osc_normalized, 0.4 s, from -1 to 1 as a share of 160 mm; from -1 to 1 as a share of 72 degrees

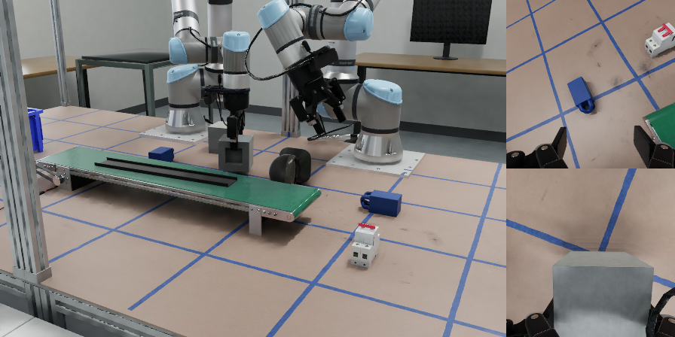R 303 32 81, -1 0 -100, -94 -33 1, 81. L 431 368 208, -2 52 -86, 90 -37 -24, 75. Camera 1584 780 505, -83 -45 -32, -48 88 0

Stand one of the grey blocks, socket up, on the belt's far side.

[-0.005, 0.003, -0.004, 0.001, 0.006, 0.002, 0.08, 0.000, 0.000, 0.000, 0.000, 0.000, 0.000, -0.69]
